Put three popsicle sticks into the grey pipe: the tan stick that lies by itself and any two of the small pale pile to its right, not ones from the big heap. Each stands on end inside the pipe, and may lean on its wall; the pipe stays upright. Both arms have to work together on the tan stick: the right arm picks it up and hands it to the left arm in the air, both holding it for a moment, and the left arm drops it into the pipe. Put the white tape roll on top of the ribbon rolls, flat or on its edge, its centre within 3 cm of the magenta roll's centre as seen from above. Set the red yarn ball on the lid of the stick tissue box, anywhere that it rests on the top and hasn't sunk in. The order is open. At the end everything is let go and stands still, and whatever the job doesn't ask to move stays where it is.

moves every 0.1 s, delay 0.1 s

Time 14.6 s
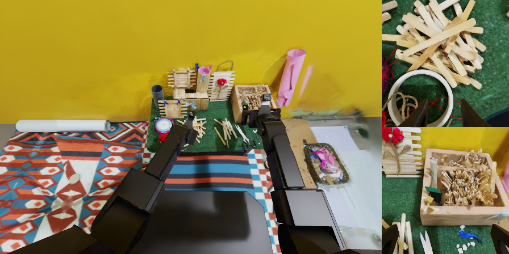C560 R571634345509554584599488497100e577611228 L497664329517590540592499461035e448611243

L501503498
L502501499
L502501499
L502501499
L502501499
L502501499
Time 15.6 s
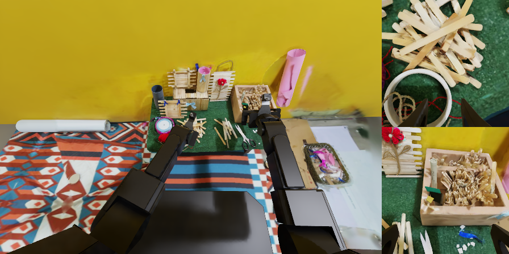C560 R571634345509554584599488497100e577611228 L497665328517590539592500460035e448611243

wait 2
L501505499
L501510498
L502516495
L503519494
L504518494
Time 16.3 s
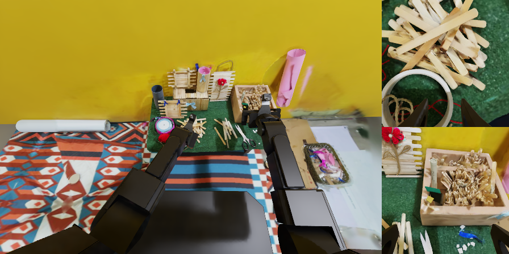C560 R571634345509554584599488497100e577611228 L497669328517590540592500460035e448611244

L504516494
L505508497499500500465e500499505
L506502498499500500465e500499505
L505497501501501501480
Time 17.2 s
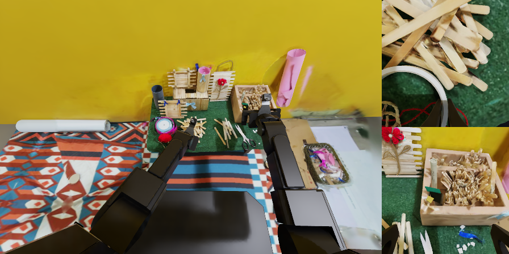C560 R571634345509554584599488497100e577611228 L498674326517591538592500460007e448611245

L499468505
L499458507
L489466516504500499494
L479479523503500499494
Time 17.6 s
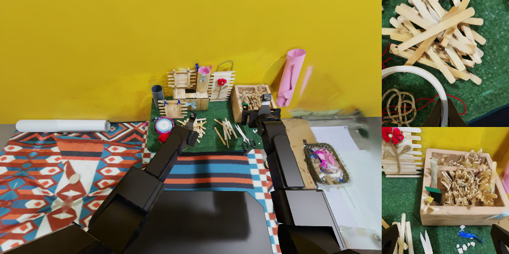C560 R571634345509554584599488497100e577611228 L497664328517591537591500459006e446610246

L476489520e483494513
L471493525502497500494
L470500524
L473503520
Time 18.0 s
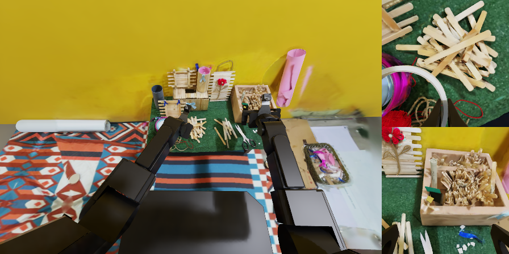C560 R571634345509554584599488497100e577611228 L491660335518590539591500458006e440608250

L470502522500496500494
L471501522500496499494
L470501522500496500494
L477500516500496500494
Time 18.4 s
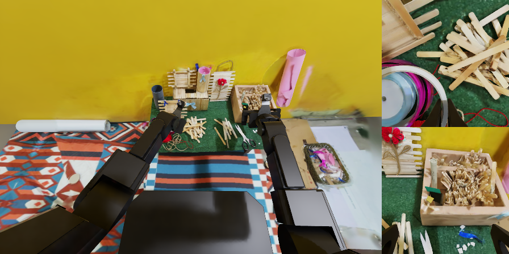C560 R571634345509554584599488497100e577611228 L483661342517590539590501457006e436605256

L483504511500497499494
L488508508500498498494
L485509508499497499494
L485507509500496499494
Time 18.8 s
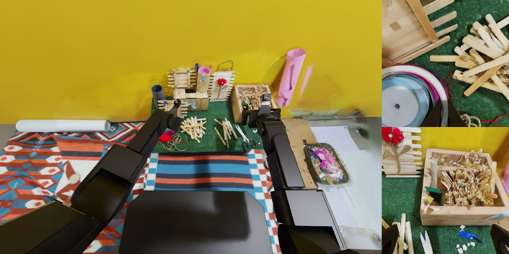C560 R571634345509554584599488497100e577611228 L480663345518590539590501457006e435604259

L489502507500496499494
L492502504500497499494
L493503504500497499494
L493505504500497499494
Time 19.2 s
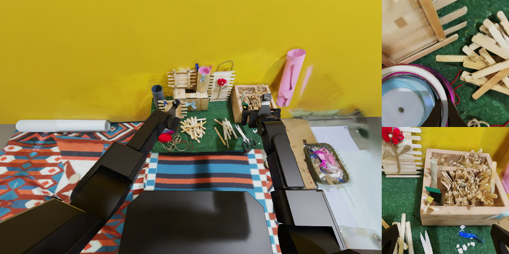C560 R571634345509554584599488497100e577611228 L477666347517591539591501458006e435603260

L495505505
L496503504
L497500504
L497499503
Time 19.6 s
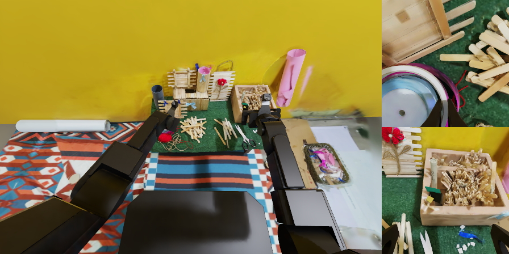C560 R571634345509554584599488497100e577611228 L476668347516591539591501458006e435603261

L498499502
L498499502
L498499502
L498499502
L499499502
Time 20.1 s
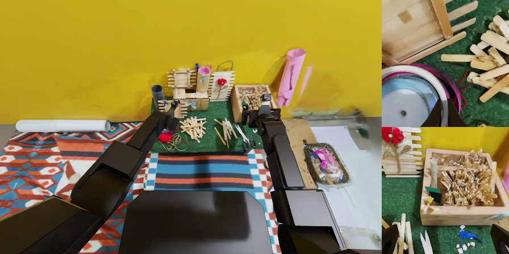C560 R571634345509554584599488497100e577611228 L475668347516591539591501459006e435602261

hold
hold
L502499500
L502499500
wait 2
R496503499497499500495 L502500500500500499522
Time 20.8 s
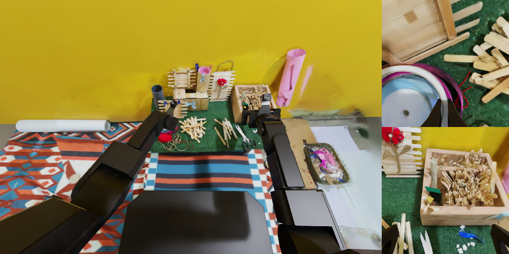C560 R571634345509554584599488497100e577611228 L475668348516591539592500460006e435603261

R492506498494498500495 L502499500500500500522
R482510496490495499487 L501500500500500500517
R475512496487492499489
R471512497485491499483 L500491499
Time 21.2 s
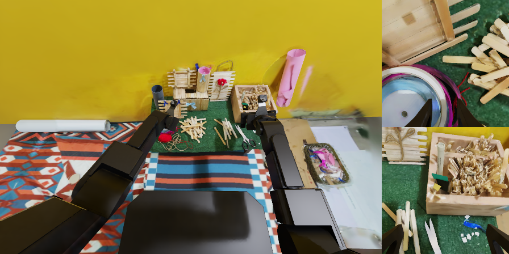C560 R568639343506564577599487503087e577611229 L476668348517590539592500460026e435603261

R472515497484492499488 L499483499
R471516497484492499482 L498469499504498499510
R469517496484493500488 L495463495505496499510
R476511498490495501495 L494474494504497500506
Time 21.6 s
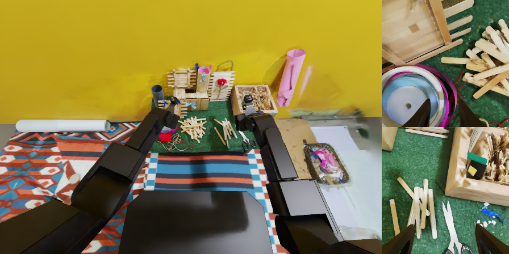C560 R558645340501580559598487516062e576610235 L476661347516590539592500462032e435604258

R475512497489494501489 L490486489508493499518
R473517494484493500488 L486493481512487498518
R466518496482492500481 L486500469512486498527
R464518495482492500488 L488500468511487497519
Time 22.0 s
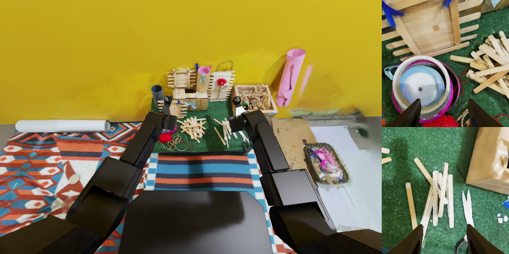C560 R552650338497589545596490525047e574609240 L473655344513585551596502473050e433607249

R467523494483492500485 L490494475512486497527
R472527493484493500491 L493493478512487497519
R482521494489496500495 L499496483507493497510
R489519496492498500500 L498505490504496499511
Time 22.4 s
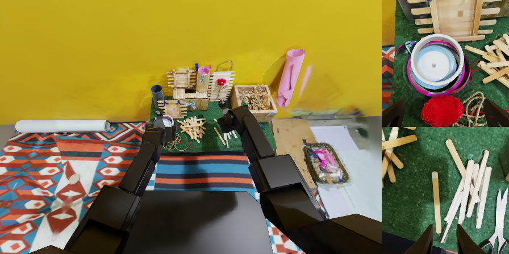C560 R540659335494598521593497537025e569607250 L467656333503575566600501494084e436612231

R493519496493498499500 L495508499505495500510
R492519497494498499500 L497513498502496499506
R491515498496498499500 L498517494500497499500
R491511498497499500500 L496514494
